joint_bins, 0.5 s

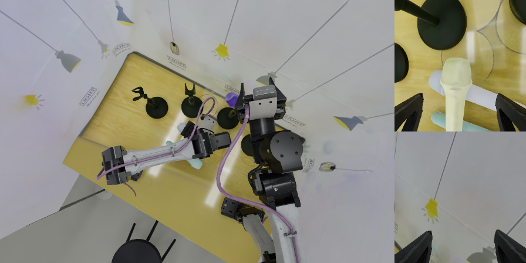R joints 31 81 85 -10 8 -19, 406 -92 449, 91 39 -11, 40 -85 33, 61. L joints -56 117 99 -73 -25 -45, 276 27 132, 35 24 -91, -15 -94 -31, 72. Camera 205 -8 856, 9 4 -99, 35 -94 0

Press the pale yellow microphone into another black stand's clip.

127 129 130 128 126 131 172 130 130 132 121 133 130 207
